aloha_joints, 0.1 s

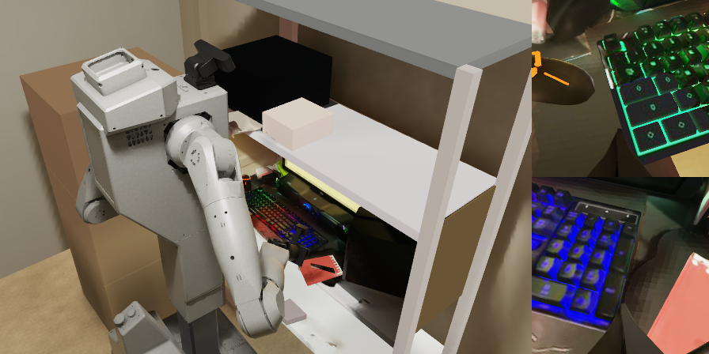R joints 24 -53 33 121 -42 -13 -34, 359 -216 20, 78 14 -61, 23 -97 8, 0. L joints -38 5 6 -119 -8 26 20, 364 240 19, 77 -18 -61, -28 -96 -6, 0. Camera -569 -1244 1307, 49 67 -56, 81 -59 0
[-0.662, 0.089, 0.104, -2.081, -0.138, 0.461, 0.348, 0.00, 0.415, -0.931, 0.575, 2.104, -0.738, -0.229, -0.595, 0.00]

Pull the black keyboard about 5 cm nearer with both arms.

[-0.670, 0.089, 0.080, -2.089, -0.115, 0.454, 0.382, 0.00, 0.424, -0.931, 0.597, 2.124, -0.741, -0.214, -0.549, 0.00]
